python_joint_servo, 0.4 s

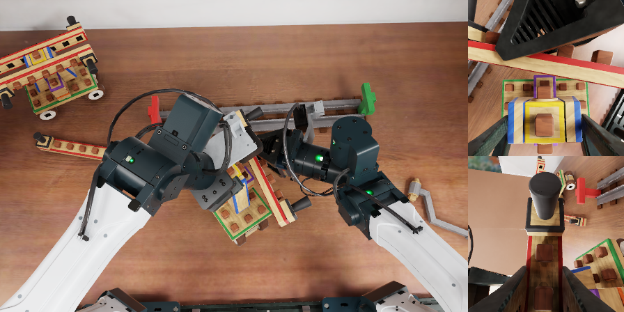R joints 22 72 39 14 -42 69, 296 -8 248, 39 89 -25, 0 -27 -96, 31. L joints -35 78 79 -65 13 19, 238 42 260, 22 -43 -88, -84 -55 5, 63. Camera 31 29 898, 35 0 -94, -3 -100 -1
right.servo_j([0.383, 1.264, 0.674, 0.238, -0.735, 1.213])
right.gripper.move(0.031)
left.servo_j([-0.604, 1.360, 1.379, -1.138, 0.220, 0.331])
left.gripper.move(0.063)

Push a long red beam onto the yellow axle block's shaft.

right.servo_j([0.405, 1.267, 0.736, 0.170, -0.710, 1.196])
right.gripper.move(0.000)
left.servo_j([-0.603, 1.373, 1.395, -1.144, 0.216, 0.332])
left.gripper.move(0.022)
